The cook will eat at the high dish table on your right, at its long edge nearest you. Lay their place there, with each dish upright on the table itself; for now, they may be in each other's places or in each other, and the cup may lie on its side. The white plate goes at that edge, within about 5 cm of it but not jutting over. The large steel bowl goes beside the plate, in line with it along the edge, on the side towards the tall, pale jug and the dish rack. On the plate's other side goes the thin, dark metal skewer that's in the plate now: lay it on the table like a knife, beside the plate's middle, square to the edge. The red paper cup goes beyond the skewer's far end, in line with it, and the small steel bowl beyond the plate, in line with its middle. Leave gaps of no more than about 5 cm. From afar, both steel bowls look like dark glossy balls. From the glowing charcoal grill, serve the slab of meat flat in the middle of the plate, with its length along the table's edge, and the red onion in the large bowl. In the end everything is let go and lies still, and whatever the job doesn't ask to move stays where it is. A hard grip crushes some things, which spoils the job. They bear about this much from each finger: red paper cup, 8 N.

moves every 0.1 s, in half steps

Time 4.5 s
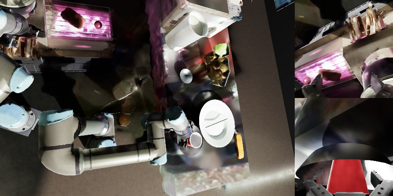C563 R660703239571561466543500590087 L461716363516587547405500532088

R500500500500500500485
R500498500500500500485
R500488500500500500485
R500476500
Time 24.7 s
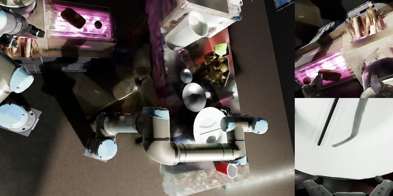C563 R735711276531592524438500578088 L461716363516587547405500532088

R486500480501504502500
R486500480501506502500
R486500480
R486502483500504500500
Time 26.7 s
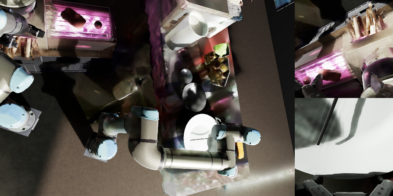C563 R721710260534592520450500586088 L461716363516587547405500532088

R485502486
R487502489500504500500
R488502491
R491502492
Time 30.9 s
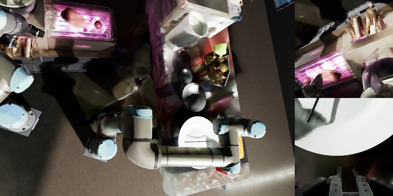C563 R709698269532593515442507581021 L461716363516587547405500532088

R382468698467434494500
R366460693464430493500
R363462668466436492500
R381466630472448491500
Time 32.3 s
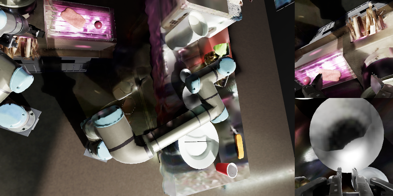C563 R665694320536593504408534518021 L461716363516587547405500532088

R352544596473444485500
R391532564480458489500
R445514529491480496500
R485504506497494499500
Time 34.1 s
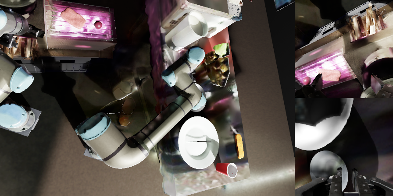C563 R652710331540592503409540492014 L461716363516587547405500532088

R498498501500500500480
R500498500500500500493
R498490505500500500494
R497478511500500500494
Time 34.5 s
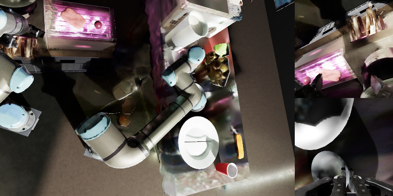C563 R652709331540592503409540492007 L461716363516587547405500532088

R497476511
R499474507
R498474505
R499474507
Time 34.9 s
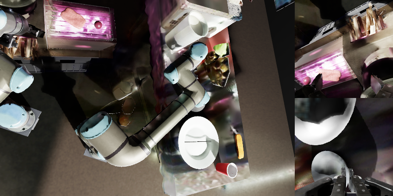C563 R652705333540592503409540492006 L461716363516587547405500532088

R499474503
R502470499
R502472499
R502474499
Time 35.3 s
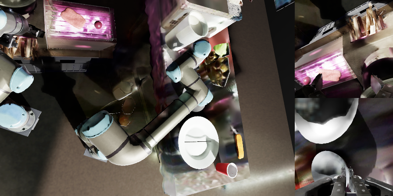C563 R651700333540592503409540492006 L461716363516587547405500532088

R502472499
R502474499
R502472499
R502472499
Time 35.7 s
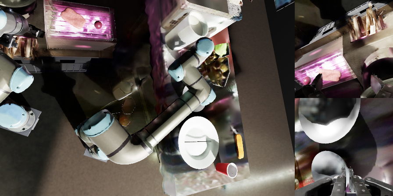C563 R651695333540592503409540492006 L461716363516587547405500532088

R502472499
R502486499
R502496499
hold
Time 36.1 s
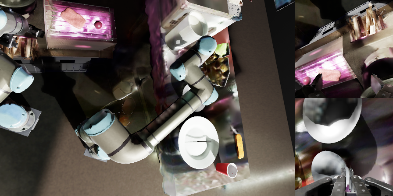C563 R651693333540592503409540492006 L461716363516587547405500532088

hold
R524492489499508498494
R579474460499524498494
R648454416499546498494
R693442374499562498494
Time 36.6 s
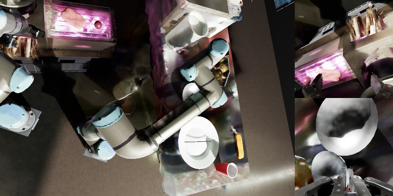C563 R668688324541591495409541509006 L461716363516587547405500532088

R697444349499568498494
R666454351499560498494
R609470388499542498494
R549486445500520500494
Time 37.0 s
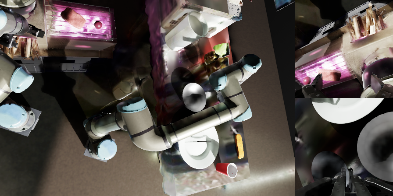C563 R695680301538591482417542538006 L461716363516587547405500532088

R512498484
hold
hold
hold
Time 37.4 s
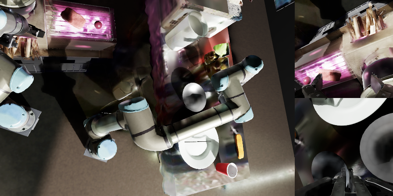C563 R696680300537591481418542539006 L461716363516587547405500532088

hold
R523514476502508499494
R580556411499530498494
R639608320498558497494
R608586354496546498494
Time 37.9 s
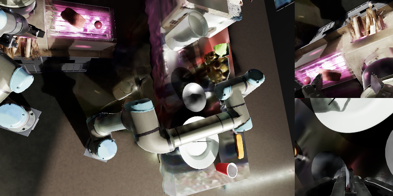C563 R711691281534590474428543555006 L461716363516587547405500532088

R601598325499550498494
R585600318499550498494
R574590334497546499494
R535552404497526499494
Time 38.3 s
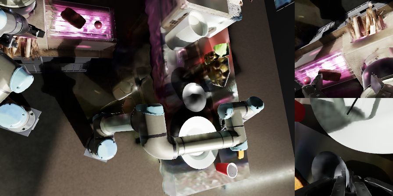C563 R724706253526590465446544572006 L461716363516587547405500532088

R512518468497508499494
R508514473499506498494
hold
hold
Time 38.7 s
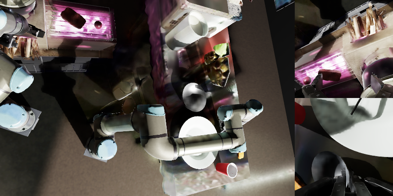C563 R726709250525590463449545574006 L461716363516587547405500532088

hold
hold
R500500500500500500515
R500498500500500500515
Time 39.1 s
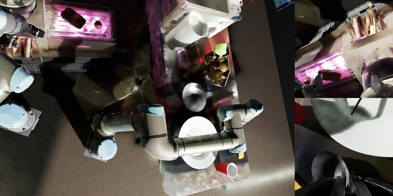C563 R726709250526590463449545574006 L461716363516587547405500532088

R498490504500500500515
R495480507500500500505
R494476510
R494476510
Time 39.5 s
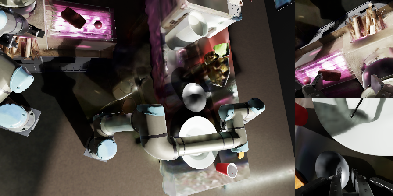C563 R725705251526590464449545574021 L461716363516587547405500532088

R494478510
R494476513
R496486509
R500496504
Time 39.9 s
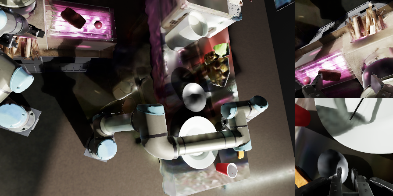C563 R723701253526589464449545574021 L461716363516587547405500532088

hold
hold
hold
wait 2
R483496487506508503500
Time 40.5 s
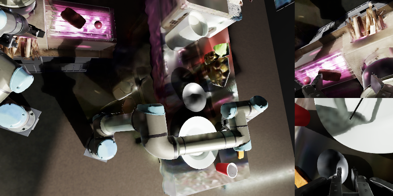C563 R724701252525590463449544574021 L461716363516587547405500532088

R435484454520524507500
R368470425540548514500
R313454418554568518500
R295452439557576520500
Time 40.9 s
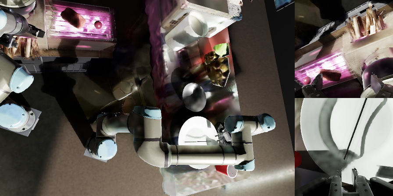C563 R705697242511597477467525591021 L461716363516587547405500532088

R314454468551570517500
R371466491535550513500
R440482500516524505500
R485496502505506502500
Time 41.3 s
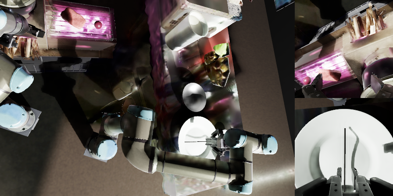C563 R679691237499600500500500600021 L461716363516587547405500532088

hold
hold
hold
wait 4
R500520500
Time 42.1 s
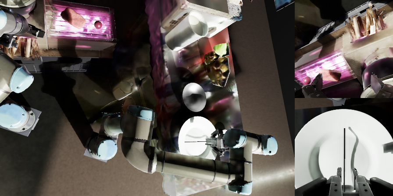C563 R679691237499600500500500600021 L461716363516587547405500532088

R498566497
R493612495
R490606494
R492558498
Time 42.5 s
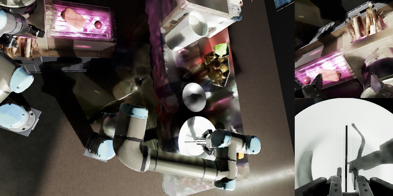C563 R678706237499600501500499600021 L461716363516587547405500532088

R499514498
hold
hold
hold
R500500500498500501479
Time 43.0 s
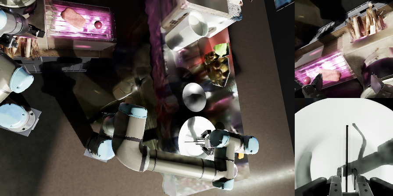C563 R677708237499600501500499600021 L461716363516587547405500532088

R500500500498500501479
R500498500498500501480
R500498500500500500495
R500488500
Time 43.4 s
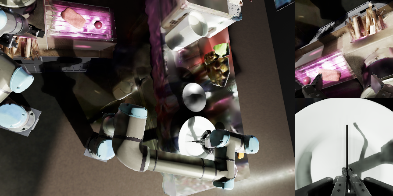C563 R677708237498600500500500600004 L461716363516587547405500532088

R500478500
R500468500
R500468500
R500480500
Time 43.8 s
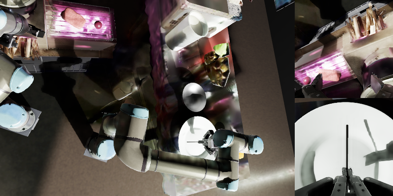C563 R677703237499600500500500600004 L461716363516587547405500532088

R500492500
hold
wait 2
R506498483
R518492435500496500497
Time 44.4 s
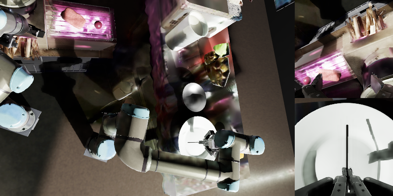C563 R678702235498600500499500600004 L461716363516587547405500532088

R531484372500492500497
R531478324501488497497
R521478306501488497497
R507480326501490497497
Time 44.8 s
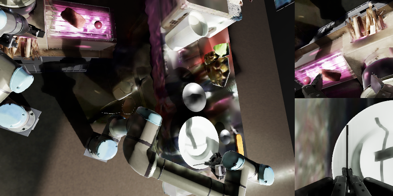C563 R682699209500600500493500600004 L461716363516587547405500532088

R500486378500494500497
R498494444
R499498487
hold
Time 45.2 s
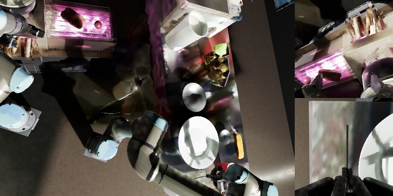C563 R682697193500600500491500600004 L461716363516587547405500532088

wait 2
R502518499
R502560499
R500600500
R497594502
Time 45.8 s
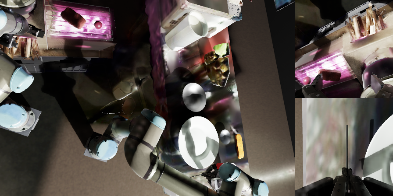C563 R683709193499600500491499600004 L461716363516587547405500532088

R498550501
R500514500
hold
hold
hold
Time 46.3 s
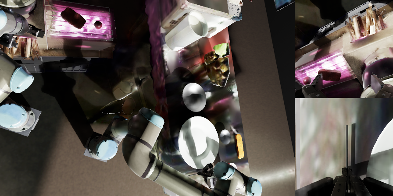C563 R682713193500600500491500600004 L461716363516587547405500532088

R500500500500500500514
R500500500500500500509
R500488500500500500509
R500500500
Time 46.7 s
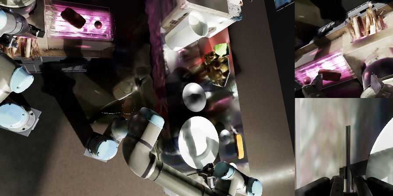C563 R682712194500600500491500600013 L461716363516587547405500532088

R500500500
R498506501
hold
hold
R500486500
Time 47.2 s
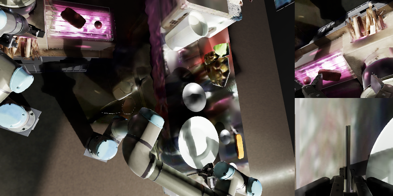C563 R682713194500600500491500600013 L461716363516587547405500532088

R500474500
R502478499
R502480499
R500478500
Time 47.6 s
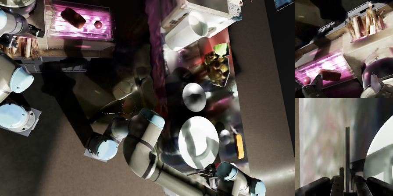C563 R682708194500600500491500600013 L461716363516587547405500532088

R500480500
R500480500
R502476499
R502480499
